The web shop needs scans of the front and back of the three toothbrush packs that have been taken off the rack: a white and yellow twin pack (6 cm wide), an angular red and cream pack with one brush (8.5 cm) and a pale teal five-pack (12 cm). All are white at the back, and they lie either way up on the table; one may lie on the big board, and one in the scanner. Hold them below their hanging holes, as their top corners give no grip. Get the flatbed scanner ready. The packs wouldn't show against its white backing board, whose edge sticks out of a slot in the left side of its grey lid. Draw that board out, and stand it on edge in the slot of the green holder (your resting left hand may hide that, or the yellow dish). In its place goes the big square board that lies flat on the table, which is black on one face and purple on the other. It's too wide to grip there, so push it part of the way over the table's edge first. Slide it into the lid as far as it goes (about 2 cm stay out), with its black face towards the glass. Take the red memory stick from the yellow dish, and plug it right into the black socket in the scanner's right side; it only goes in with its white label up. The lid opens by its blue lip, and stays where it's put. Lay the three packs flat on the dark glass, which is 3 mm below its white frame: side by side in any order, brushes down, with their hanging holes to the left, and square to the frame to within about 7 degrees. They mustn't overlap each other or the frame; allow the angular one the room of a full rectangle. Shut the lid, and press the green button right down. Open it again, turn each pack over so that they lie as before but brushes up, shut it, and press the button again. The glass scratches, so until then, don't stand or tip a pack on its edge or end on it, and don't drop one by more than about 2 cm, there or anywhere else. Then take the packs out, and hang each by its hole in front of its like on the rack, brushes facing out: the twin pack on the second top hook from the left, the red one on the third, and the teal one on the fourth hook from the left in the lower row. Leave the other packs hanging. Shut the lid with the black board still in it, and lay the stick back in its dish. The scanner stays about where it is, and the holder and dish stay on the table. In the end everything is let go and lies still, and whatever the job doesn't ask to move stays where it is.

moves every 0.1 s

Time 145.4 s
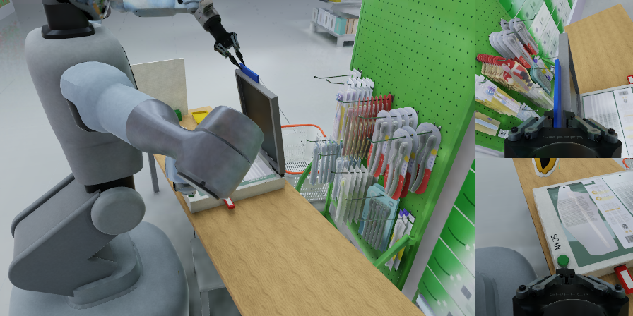C533 R464673473493576564599500511000e492564354 L505600553558566452419546464016e370554593

L449519473503503488500
L449524473503504486500
L451527473504504485500
L452531474504503485500
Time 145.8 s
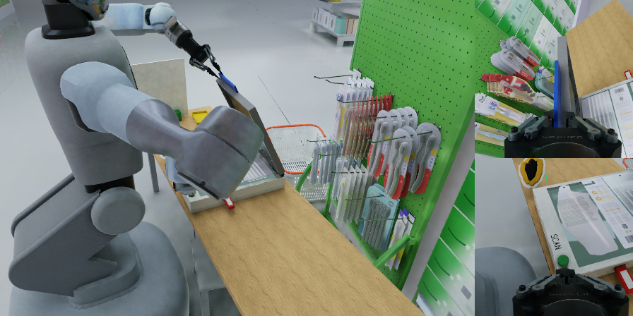C533 R464673473493576564599500511000e492564354 L487607545571553454431567471016e342569585

L453534474504503485500
L455537475504503486500
L458539476504502487500
L461541478504501488500
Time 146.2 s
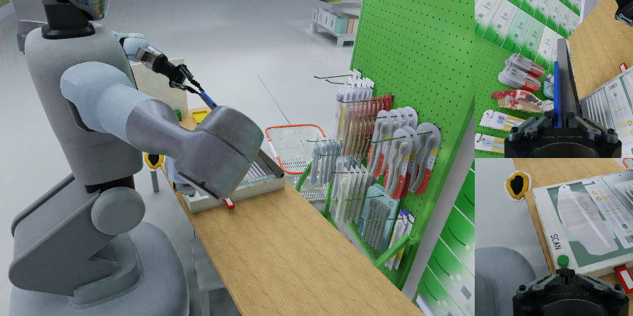C533 R464673473493576564599500511000e492564354 L471619538581538456450584479016e319580566

L461545479504501489500e462518447
L465546481504500490494e470520449
L470545484503499489494
L473546486504499489500
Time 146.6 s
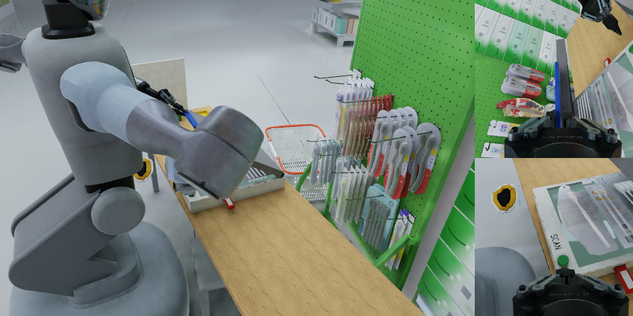C533 R464673473493576564599500511000e492564354 L458636531587526458466593488010e307587546

L475549489504497490500
L480548491503496491500e495515475
L482549493503496492500e500508493
L484551494503497495500
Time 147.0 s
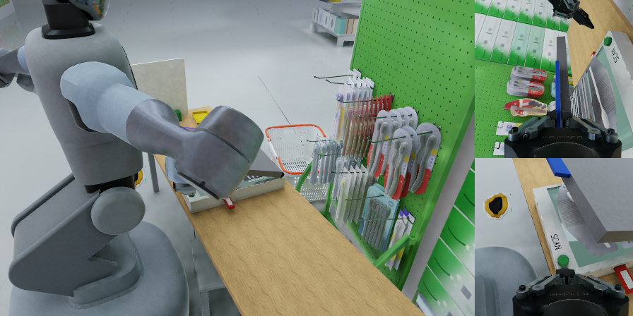C533 R464673473493576564599500511000e492564354 L450654528592515464481598493009e305595535

L486551495502496497500
L491544498502496497500e508515505
L494540499502497497500e510514512
L495533498
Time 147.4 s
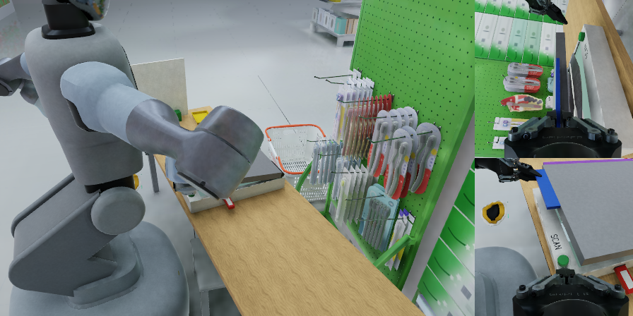C533 R464673473493576564599500511000e492564354 L447668527594511468487599495009e307602535

L497525499501499500500
L498518500501498499500
L498517501
L499515501501499499500e505507504
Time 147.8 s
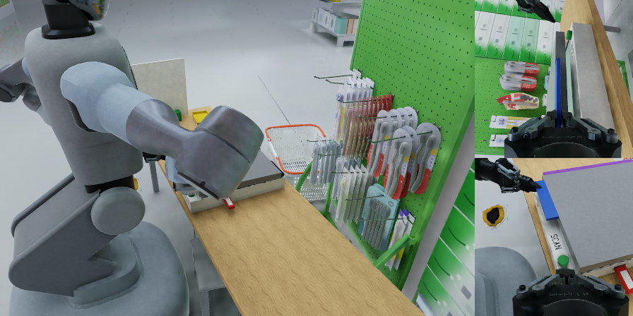C533 R464673473493576564599500511000e492564354 L446676526595509471489599495009e309607533

L499514501e505506505
L499510500
L499505500
L499502500
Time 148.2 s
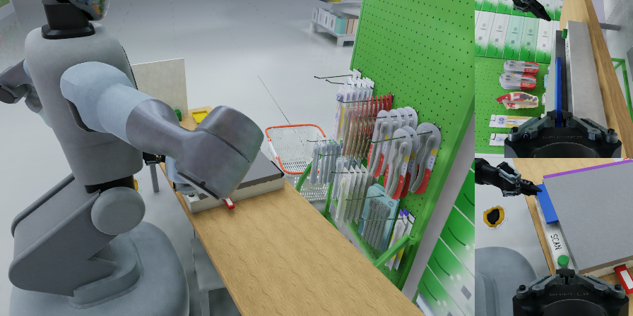C533 R464673473493576564599500511000e493564355 L446678526595509471490599496009e310608534

L499502500
L499502500
L499502500
L499502500
L499502500
L499502500
L499502500
L499502500
L499502500
hold
R498506510
R497511520
R497513521
R498512518
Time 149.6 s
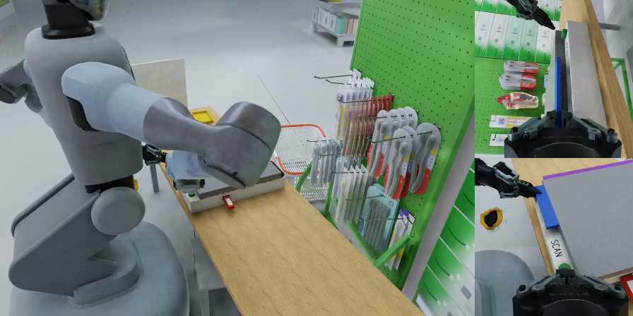C533 R463677479493576564599500511000e500567364 L446678526595509471490599496010e310608534

R499513511
R500513505
R501511501e501509502
R502507501e499507499
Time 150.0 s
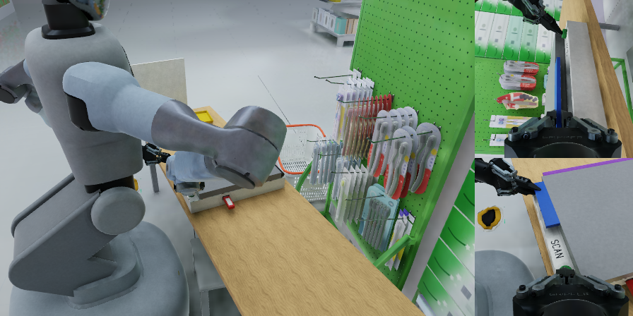C533 R462681481492576564599500511000e503571369 L446678526595509471490599496010e310608534

R502506500
R502507499
R502505499
R501504499
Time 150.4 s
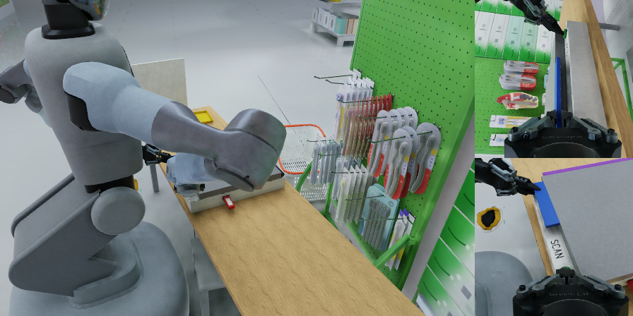C533 R462681482492576565599500511000e503571368 L446678526595509471490599496010e310608534

R502505498
R502505498
R502504498
R502504498
R502505498
R502505498
R502504497
R502504497
R502505497
R502505497
R502504497
R502493497
R503481497
R506477484
